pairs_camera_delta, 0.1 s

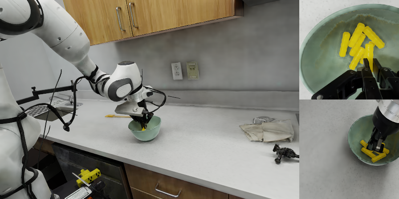R -29 134 890, 19 83 53, -90 -7 44, 12. Camera 467, -17 -93 -32

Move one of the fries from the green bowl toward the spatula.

position x=-11 y=-54 z=-42 rotation rx=-7.0 ry=+0.9 rz=-0.8 grip=-12
